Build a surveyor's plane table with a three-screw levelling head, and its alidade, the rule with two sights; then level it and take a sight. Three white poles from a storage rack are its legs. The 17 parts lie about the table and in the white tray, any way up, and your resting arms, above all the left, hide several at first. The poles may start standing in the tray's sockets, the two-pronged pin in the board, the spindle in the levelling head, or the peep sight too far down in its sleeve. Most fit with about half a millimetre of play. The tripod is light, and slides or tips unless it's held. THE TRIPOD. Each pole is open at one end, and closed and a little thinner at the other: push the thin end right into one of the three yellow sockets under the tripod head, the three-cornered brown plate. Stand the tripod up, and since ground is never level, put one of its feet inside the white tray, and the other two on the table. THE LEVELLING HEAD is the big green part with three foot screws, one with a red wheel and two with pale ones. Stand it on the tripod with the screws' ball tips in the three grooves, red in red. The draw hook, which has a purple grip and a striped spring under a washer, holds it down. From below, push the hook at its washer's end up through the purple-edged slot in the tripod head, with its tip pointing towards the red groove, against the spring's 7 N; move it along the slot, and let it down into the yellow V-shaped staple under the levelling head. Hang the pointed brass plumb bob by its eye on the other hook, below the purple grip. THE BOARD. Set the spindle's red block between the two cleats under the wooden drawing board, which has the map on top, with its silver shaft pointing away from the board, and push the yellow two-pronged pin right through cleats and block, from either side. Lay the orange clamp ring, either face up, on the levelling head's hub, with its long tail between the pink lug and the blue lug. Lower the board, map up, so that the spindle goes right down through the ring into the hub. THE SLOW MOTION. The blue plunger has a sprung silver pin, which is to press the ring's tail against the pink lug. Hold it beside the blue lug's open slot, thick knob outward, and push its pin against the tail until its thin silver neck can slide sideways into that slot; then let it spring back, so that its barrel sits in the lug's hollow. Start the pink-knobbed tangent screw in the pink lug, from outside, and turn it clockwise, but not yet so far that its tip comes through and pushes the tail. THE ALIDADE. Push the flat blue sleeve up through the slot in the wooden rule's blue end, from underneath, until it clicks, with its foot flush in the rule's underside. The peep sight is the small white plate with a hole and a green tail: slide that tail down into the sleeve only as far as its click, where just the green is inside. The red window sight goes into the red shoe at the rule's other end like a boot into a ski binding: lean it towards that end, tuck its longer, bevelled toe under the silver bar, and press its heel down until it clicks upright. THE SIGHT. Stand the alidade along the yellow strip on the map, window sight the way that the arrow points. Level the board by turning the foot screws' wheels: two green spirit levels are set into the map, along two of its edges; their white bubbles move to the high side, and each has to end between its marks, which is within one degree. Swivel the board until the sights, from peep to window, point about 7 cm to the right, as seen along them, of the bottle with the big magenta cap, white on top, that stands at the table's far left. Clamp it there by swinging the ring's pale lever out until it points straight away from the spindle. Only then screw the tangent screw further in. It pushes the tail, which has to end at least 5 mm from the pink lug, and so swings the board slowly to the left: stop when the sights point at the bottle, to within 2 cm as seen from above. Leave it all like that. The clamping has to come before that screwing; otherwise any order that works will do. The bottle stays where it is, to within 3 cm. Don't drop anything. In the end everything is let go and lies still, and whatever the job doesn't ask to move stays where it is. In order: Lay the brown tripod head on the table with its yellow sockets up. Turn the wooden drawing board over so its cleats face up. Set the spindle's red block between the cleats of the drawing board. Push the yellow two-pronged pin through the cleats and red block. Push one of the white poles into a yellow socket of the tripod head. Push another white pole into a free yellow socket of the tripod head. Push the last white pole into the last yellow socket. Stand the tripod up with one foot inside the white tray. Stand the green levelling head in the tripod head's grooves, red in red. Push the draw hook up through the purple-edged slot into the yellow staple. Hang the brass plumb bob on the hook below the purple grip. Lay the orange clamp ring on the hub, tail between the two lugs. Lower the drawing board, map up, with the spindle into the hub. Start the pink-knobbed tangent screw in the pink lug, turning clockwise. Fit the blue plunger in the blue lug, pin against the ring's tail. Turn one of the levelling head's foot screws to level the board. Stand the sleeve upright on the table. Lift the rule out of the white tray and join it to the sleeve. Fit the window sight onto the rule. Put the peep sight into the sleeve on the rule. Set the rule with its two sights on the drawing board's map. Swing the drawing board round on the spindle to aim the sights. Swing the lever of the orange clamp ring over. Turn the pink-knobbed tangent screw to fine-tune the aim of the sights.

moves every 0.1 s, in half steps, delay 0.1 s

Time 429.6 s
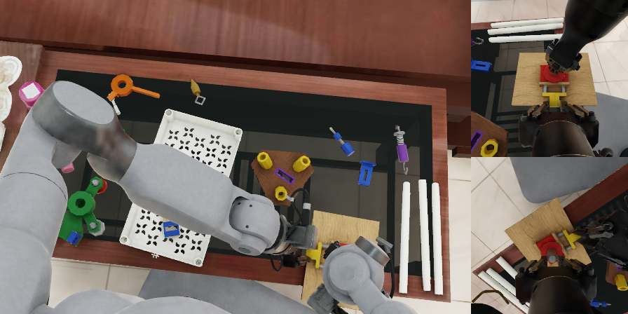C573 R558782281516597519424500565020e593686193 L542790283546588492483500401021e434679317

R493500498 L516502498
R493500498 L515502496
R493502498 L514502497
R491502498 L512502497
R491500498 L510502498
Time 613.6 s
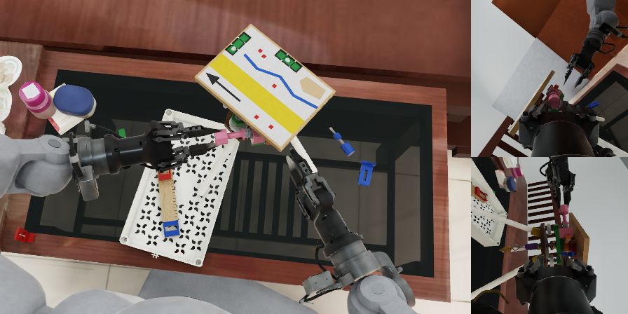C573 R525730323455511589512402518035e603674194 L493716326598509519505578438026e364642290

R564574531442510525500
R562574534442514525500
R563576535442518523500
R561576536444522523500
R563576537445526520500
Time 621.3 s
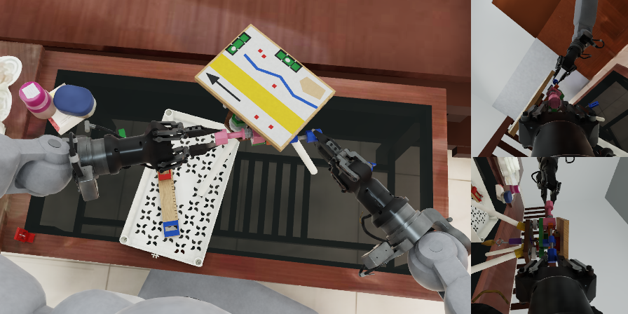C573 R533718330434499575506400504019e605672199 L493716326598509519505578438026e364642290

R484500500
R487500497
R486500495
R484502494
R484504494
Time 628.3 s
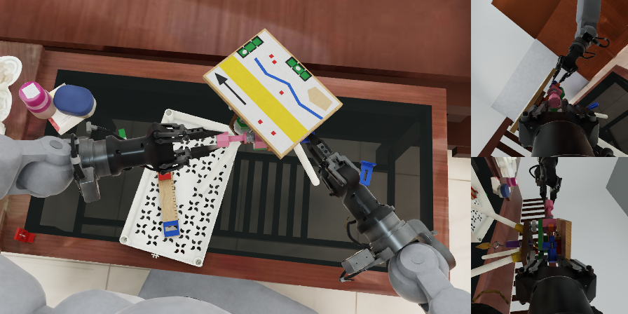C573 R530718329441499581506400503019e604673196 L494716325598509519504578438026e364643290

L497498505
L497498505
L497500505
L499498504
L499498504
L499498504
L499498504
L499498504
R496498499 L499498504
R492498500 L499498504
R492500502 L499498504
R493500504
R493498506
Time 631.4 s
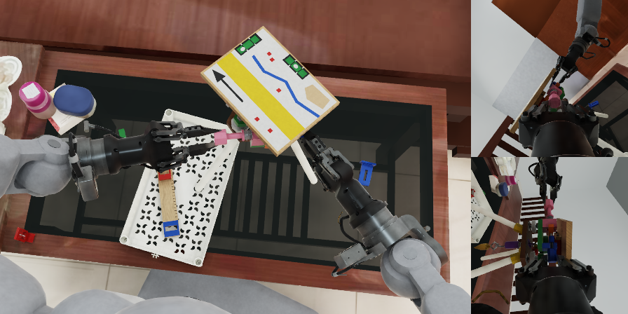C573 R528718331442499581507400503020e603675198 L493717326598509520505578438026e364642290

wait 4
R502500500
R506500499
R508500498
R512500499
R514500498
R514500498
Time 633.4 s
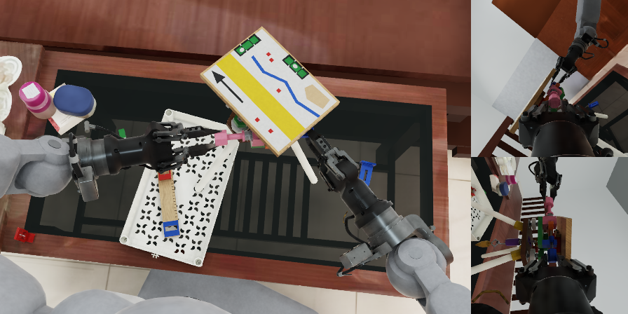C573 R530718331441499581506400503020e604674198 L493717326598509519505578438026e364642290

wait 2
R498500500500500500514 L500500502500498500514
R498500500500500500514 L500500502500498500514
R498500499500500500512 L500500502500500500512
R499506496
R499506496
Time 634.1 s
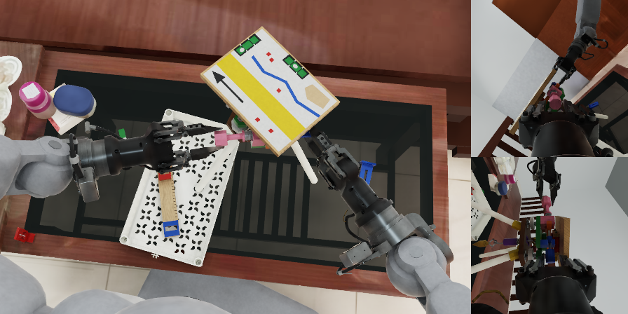C573 R530717332442498581507400502032e604674198 L493716325598509519505578438038e364642290

R501506498
R501506498
R500504498
R500504498
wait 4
R523502467500500500509 L476498494500500500510
R546502437500500500509 L452496490500500500510
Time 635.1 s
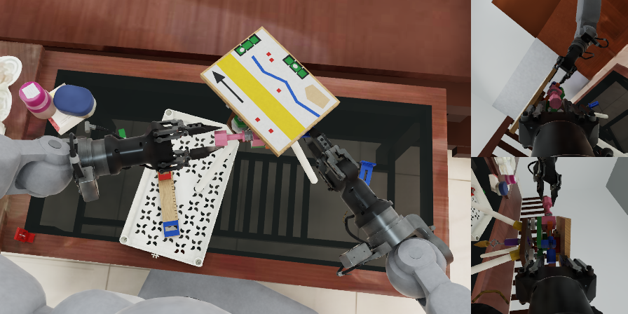C573 R531717330442498581507400503034e604673197 L493716326598509520505578438040e364642290

R557538450488502478506 L450506492490500501506
R553566480480502456500 L462512497479500497500
R550572504478498446500 L487518507469500493500
R549580512475496442500 L504526515461500493500
R548580519474494441500 L517524518461502492500
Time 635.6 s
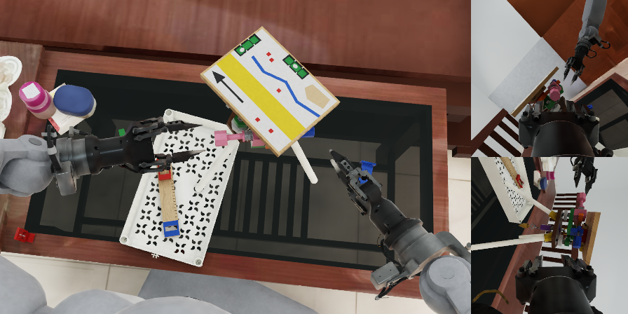C573 R545734323447531579473406519041e609663191 L486718326598509518508565425048e363640288

R546580517473490443500 L517522518462500495500
R522538513486492471500 L507512513480502495500
R526542514484490469500 L507508511479504491500e483600403
R546582511469486450500 L508520516462502489500e494602419
R548580525468482448500 L503520528456498489500e506584445
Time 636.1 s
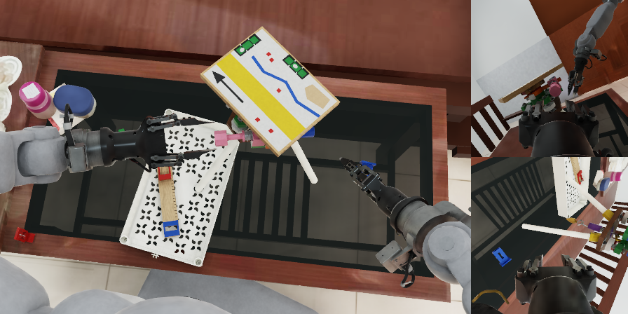C573 R556754325463568563435433534041e610662201 L491722329599509513508542410048e364650285

R551582522466480449500e479526596 L498520532461496492500e512556476
R556586519463478452500e472524606 L506518523469498493500
R551582522464476456500 L508514514474500496500
R551568520468480463500 L507512513479502497500
R541556514472486472500 L509512510481502497500e512532489
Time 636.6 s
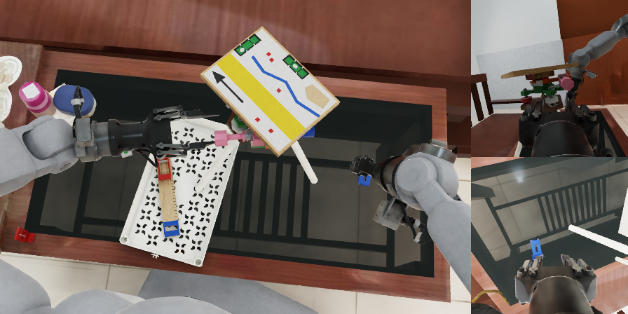C573 R568776329489595530407480531041e604667227 L492726334599506511510510401048e366664279

R540546512478488477500e467484587 L508512508483500498500e512536482
R534540510480488480500e468478583 L504508509485500498500
R525518508489494488500 L500506506491500498500
R510504506 L499502504
R504500501
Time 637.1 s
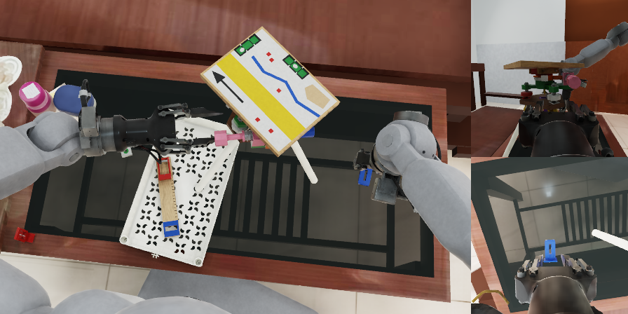C573 R574785331503599514403500524041e596665245 L494728336599506509510498400048e369669277

hold
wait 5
L519502501
L533504502500498500500
L537500501
L531500500
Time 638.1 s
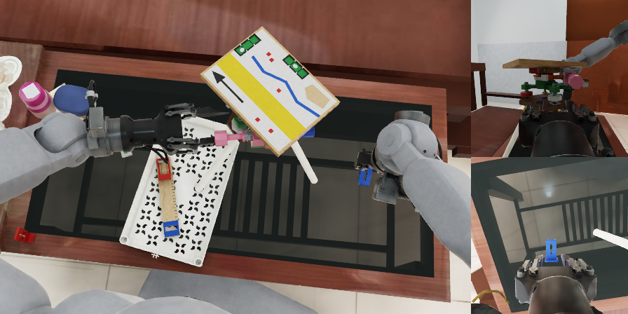C573 R575785331503599514403500525041e596665245 L497729336599506511511498401048e370672277

L519500501e509522485
L515500500e508522482
L511500503
L513500503
L515500502500498500500
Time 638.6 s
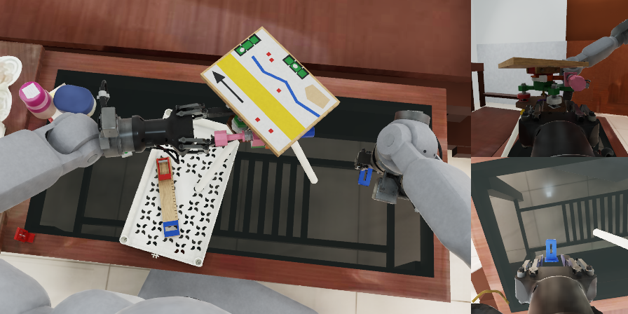C573 R574785331503599514403500525041e596665245 L502729337599506510511498401048e373676275

L516500504
L516500500
L510500499e508514492
L504500499e504510491
hold
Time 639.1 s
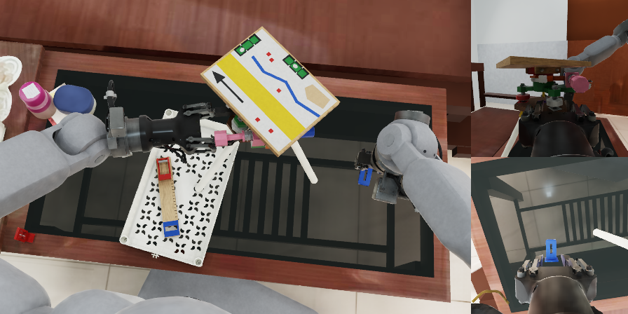C573 R574785331503599514403500525041e596665245 L505729337599506511511498401048e374679275

hold
hold
L502500500500500500460
L502500500500500500460
L500500500500500500465
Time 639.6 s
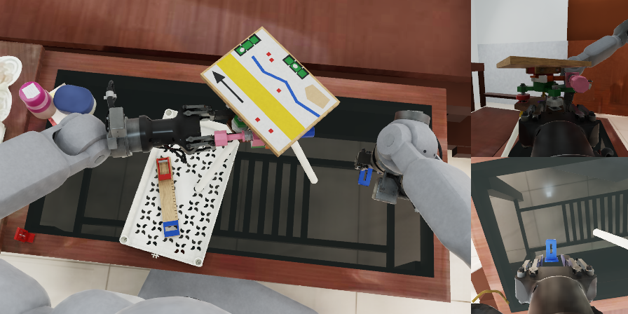C573 R574785331503599514403500525041e596665245 L505729337599506511512498401035e374679274

L500500500500500500467
L500500500500500500467
L500500500500500500467
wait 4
L500500500500488500490
L500500502500474500490
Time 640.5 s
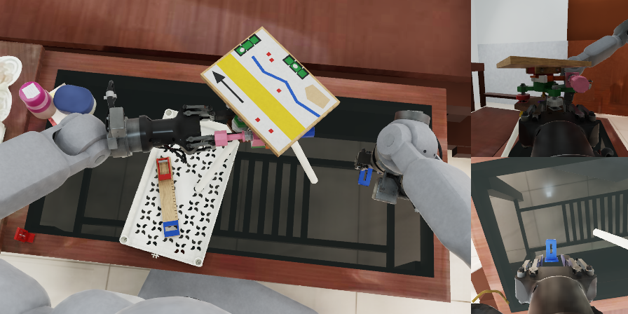C573 R574785331503599514403500525041e596665245 L505729338599506513514498401034e374679273

L499500496500470500490
L499500494502472500490
L500500494502472500490
L500500494500472500490e502520444
L500500492500472500490e507526438
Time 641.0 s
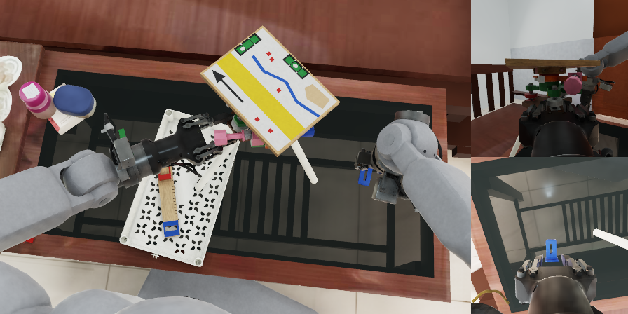C573 R574785331503599514403500525041e596665245 L505729339592506540540500408034e372680264

L500498494502470500490
L500500494500470498490
L502500493500472498490
L502500493502472500490
L502500493501470498490
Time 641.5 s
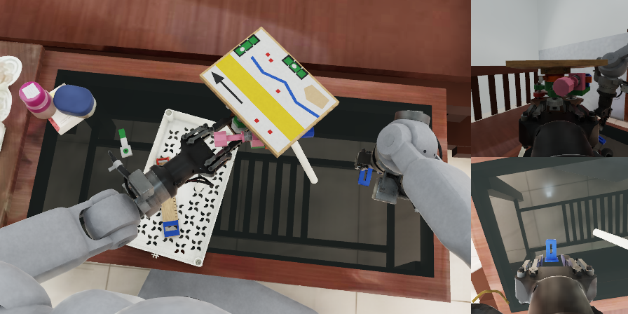C573 R574785331503599514403500525041e596665245 L504729339577505564564502423034e376688249

L502500493500470498490
L502500493500472498490
L504500493500472498490
L505500495500470498490
L505500495500472498490
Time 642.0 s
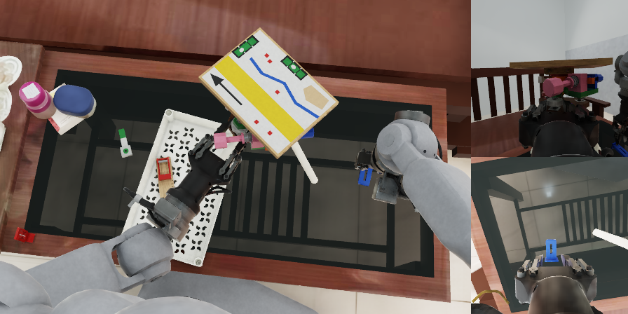C573 R574785331503599514403500525041e596665245 L504729339556503583583503444034e388696236

L505500495501472498490
L503500497501470498490
L505502497500470498490
L508502498500484498490
L508500498e503506512
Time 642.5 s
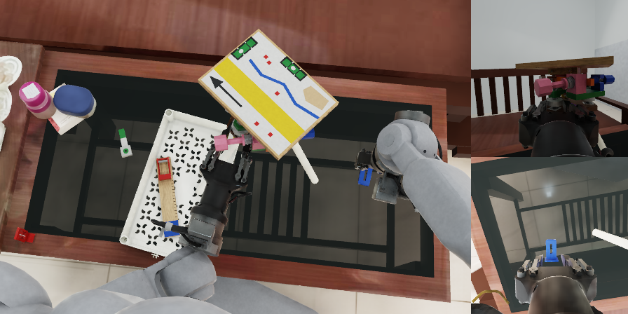C573 R574785331503599514403500525041e596665245 L503729338532502595595502468034e403704225

Le490500517
hold
hold
hold
hold
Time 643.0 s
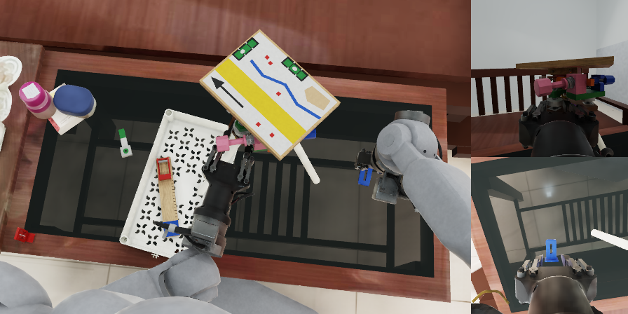C573 R574785331503599514403500525041e596665245 L504729338531502595595502469034e404704226

hold
L502500500500500500515
L502500500500500500515
L502500500500500500513
hold
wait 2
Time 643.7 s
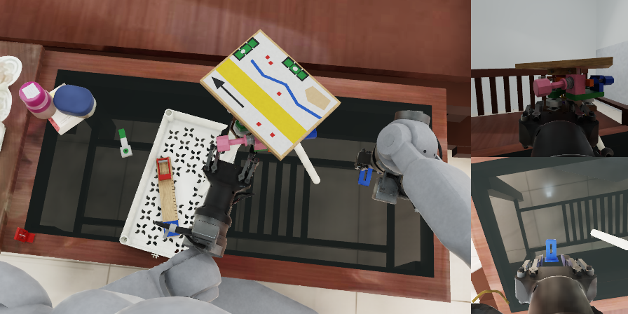C573 R574785331503599514403500525041e596665245 L504729338532502595595502468048e402703228

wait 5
L500500498500530500500
L501500498498560500500
L490498501500568502500
L492492500500568500500
L492494502502568501500
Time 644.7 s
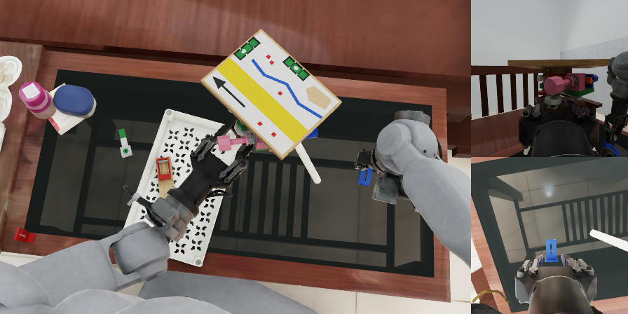C573 R574785331503599514403500525041e596665245 L506730336568503574574499432048e383693243

L491496504502568501500
L491500506500568502500
L492500508502568501500
L492502508502566501500e532504583
L492502510502566501500e558526580
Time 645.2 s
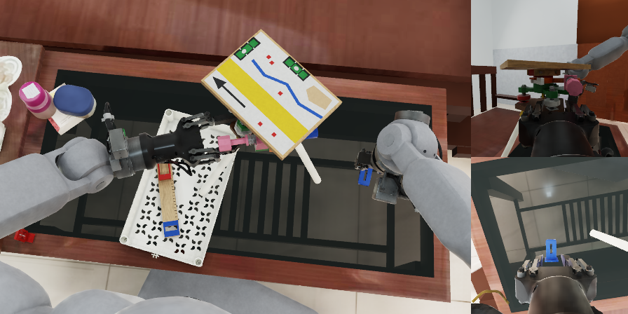C573 R574785331503599514403500525041e596665245 L505729334599502516516498401048e374680271

L495500512500566500500
L496500516500564500500
L499500519500534500500
L504500522
L498506500
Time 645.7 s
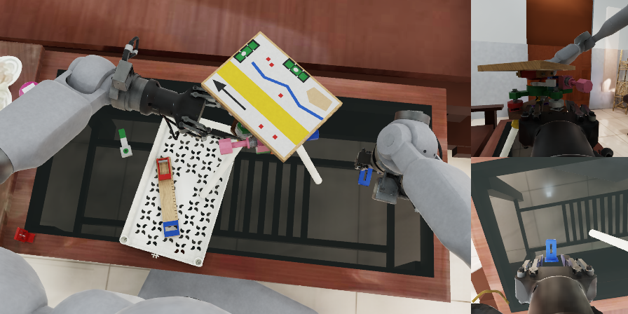C573 R574785331503599514403500525041e596665245 L504728335595502469469498405048e391685290

hold
L500500498500502500460
L500500498500502500460
L500500502500498500465
L500500502500498500467
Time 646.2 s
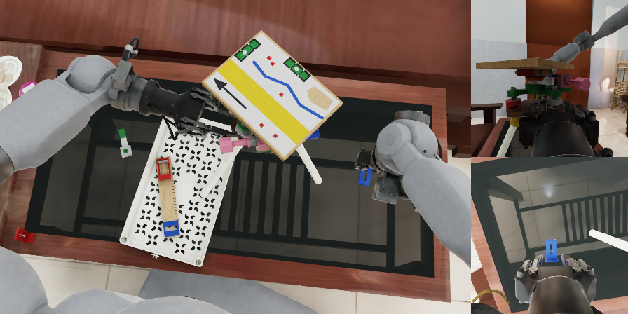C573 R574785331503599514403500525041e596665245 L504729335595502468468498405034e391685290

L498500499500500500467
L498500499500502500467
hold
hold
hold
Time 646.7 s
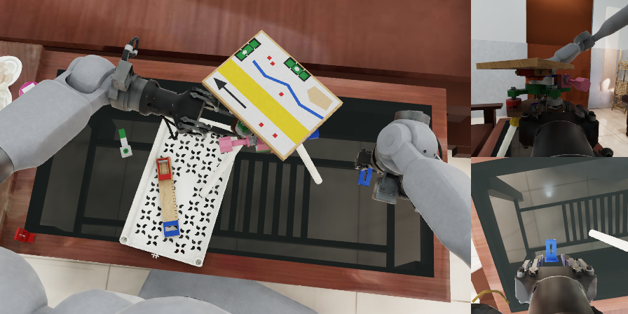C573 R574785331503599514403500525041e596665245 L504729335595502468468497405034e390685290

hold
L500500502500486500490
L500500502502474500490
L496500491502472500490
L498500490500472500490
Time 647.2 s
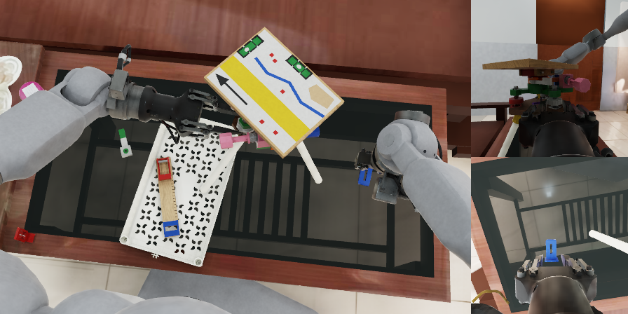C573 R574785331503599514403500525041e596665245 L505729337598502481481498402034e386684285

L498500490500472500490
L498500490502472500490
L498500490501472498490e473500443
L498498490500472498490e478504440
L498498492500472498490
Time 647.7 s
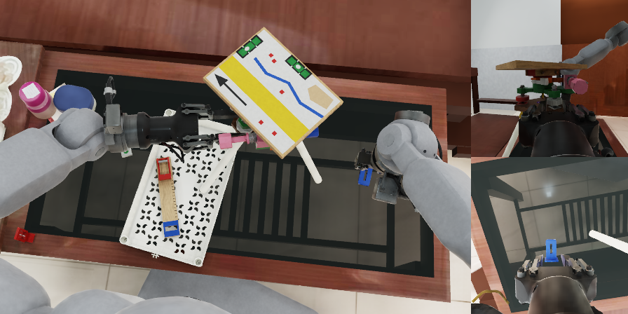C573 R574785331503599514403500525041e596665245 L504729337600502509509500400034e376682273

L500498492500472500490
L500500492500472500490
L500498492500472498490e498514436
L500498494500470498490e505520431
L499498494500470498490
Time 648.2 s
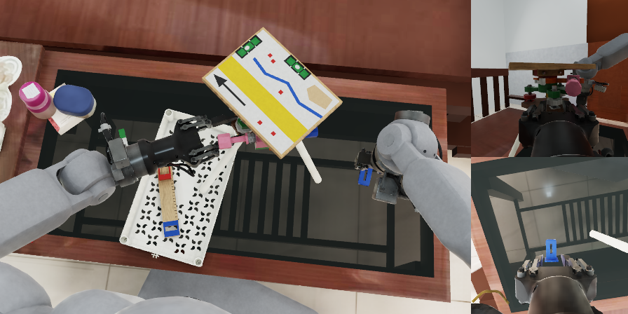C573 R574785331503599514403500525041e596665245 L504729337593501536536501407034e374684259

L499498494500472498490
L499498494500470498490
L501498496500470498490
L501498496500470498490
L501498496500484498490e522518455
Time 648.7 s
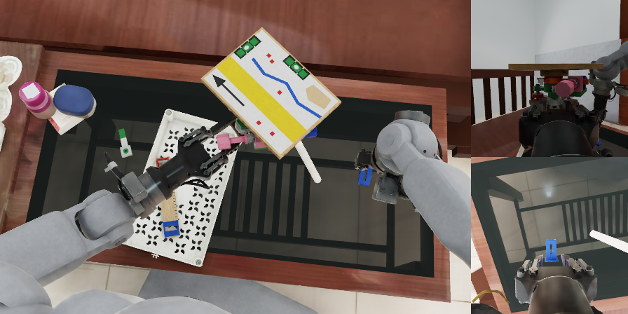C573 R574785331503599514403500525041e596665245 L504729337580500561561501420034e377689245

L501500496e509506479
hold
hold
hold
L500500498500500500515
L500498498500500500515
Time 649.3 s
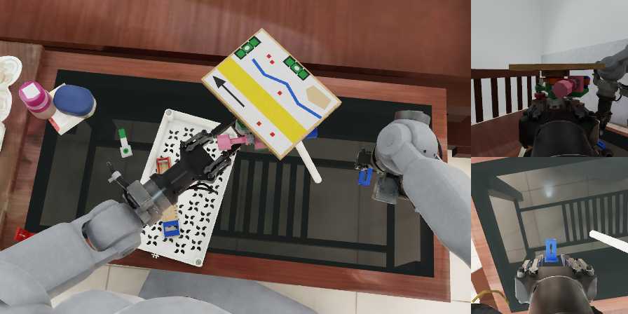C573 R574785331503599514403500525041e596665245 L504729336577500564564500423034e380691240

L500500500500500500513
hold
hold
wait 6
R500514502
R503524503
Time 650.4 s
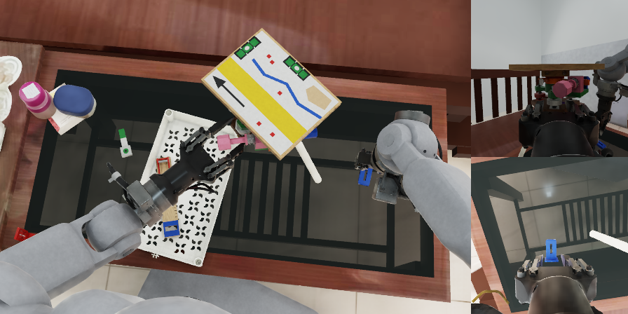C573 R574786331503599514403499524041e596665246 L504729336577500564564500423048e380691240

R504528501
R506522500e493484522
R502514500e498476523
R509508502
R505512503
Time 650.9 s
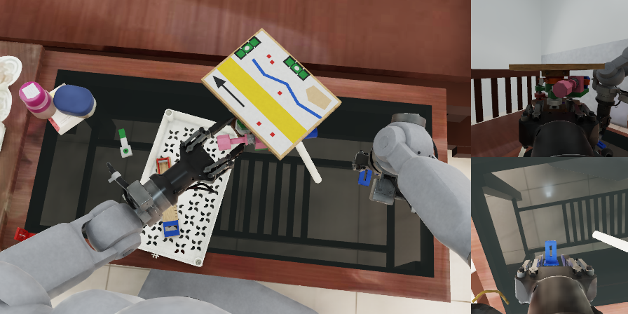C573 R574791332503599514403499524041e593664250 L504729336577500564564500423048e380691240

R502514501
R502516500e492488518
R502514500e493484520
R507504502
R504500501
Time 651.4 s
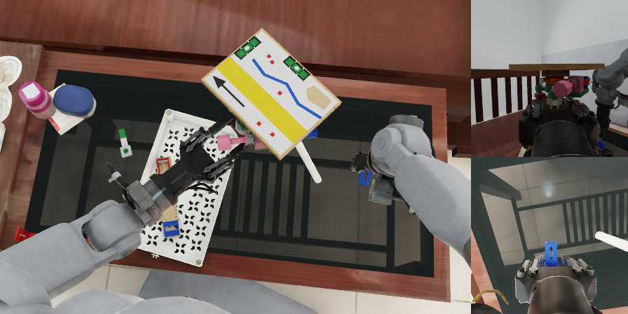C573 R575794332503599513403499524041e592663253 L504729336577500564564500423048e380691240

hold
hold
R500500500500500500460
R500500500500500500460
R500500500500500500472
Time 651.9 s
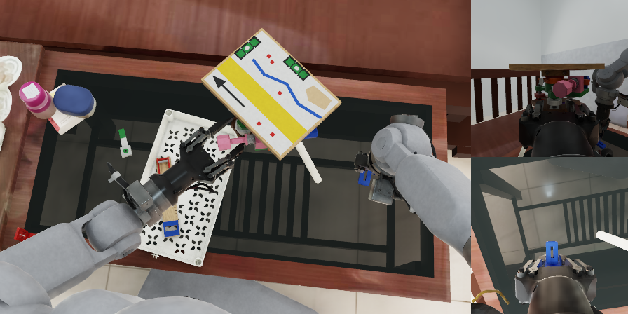C573 R575794332503599514403500524027e592663253 L504729336577500564564500423048e379691240

R500500500500500500475
R500500500500500500475
R500500500500500500475
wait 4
R498462499500502502490 L492500494500528500500
R495424497 L483500490500556500500
R465410484506522517490 L446502499503560505500
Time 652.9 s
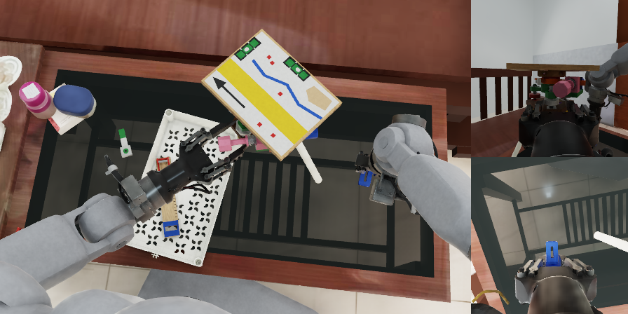C573 R575789331503599513403499526026e594661250 L504728334586499551551498414048e377688245

R425416466510544530490e559466431 L428502500503556503500
R414426448505550536490e552478423 L448528474518534512500e487480522
R407426450506548538490 L475548453534512520500e499506465
R411426451502548541490 L529546418529504515500
R411430444498548542490 L562534414528500513500
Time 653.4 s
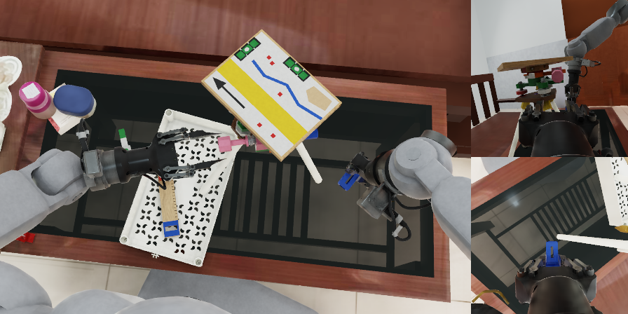C573 R559768322482596522427472562026e607654233 L494735326598505520519517403048e371681255

R417428451497546538490 L583520413525500508500
R416430447493544539490 L585520414518500508500e540544432
R431442458494536534490 L574512434514500505500e537538445
R444454467495528528490 L561504447509500502500
R456462472493522522490 L550506460507500502500
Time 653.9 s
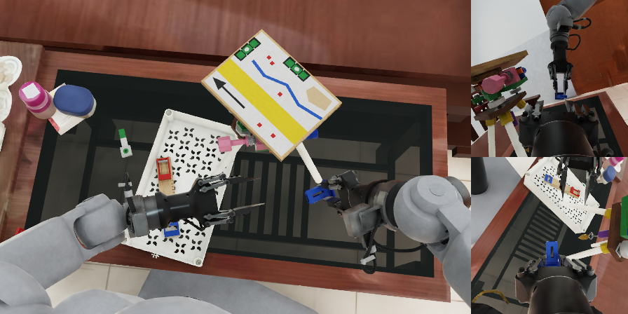C573 R540752310461587530471458586025e613654216 L513742307597511521516538409048e378690241

R461464477495518520490 L546504461504500501500
R479480489499510511490 L526500479
R493494496 L508496492
hold
hold
